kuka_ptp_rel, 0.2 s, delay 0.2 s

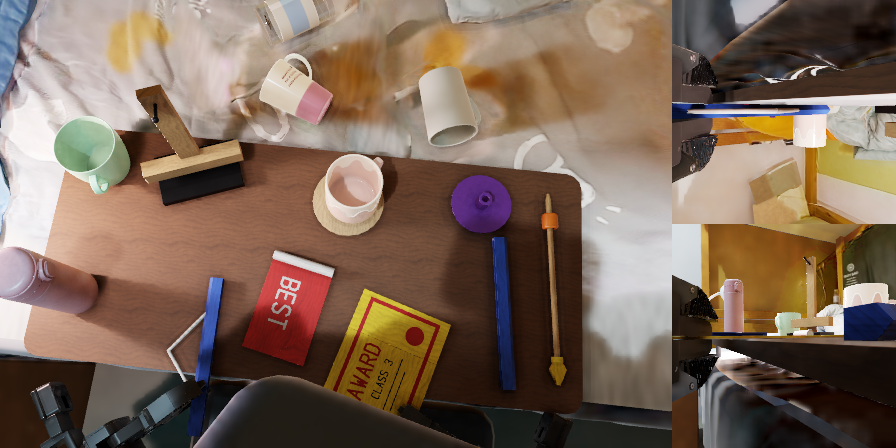R joints 8 -49 73 -83 -106 -10 60, 118 -84 71, 50 87 -1, -1 0 -100, 3. L joints 38 36 -8 -74 80 23 -73, 124 221 77, 65 -76 1, -1 0 100, 13. Camera 164 24 925, 26 3 -97, 10 -99 0

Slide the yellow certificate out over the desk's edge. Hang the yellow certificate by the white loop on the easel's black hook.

R: PTP_REL {A1 0.17, A2 -0.36, A3 -0.03, A4 -0.56, A5 0.00, A6 -0.15, A7 -0.01}
R: GRIP(0.0)
L: PTP_REL {A1 0.72, A2 0.14, A3 0.31, A4 -0.87, A5 0.04, A6 -0.36, A7 0.34}
L: GRIP(0.0)
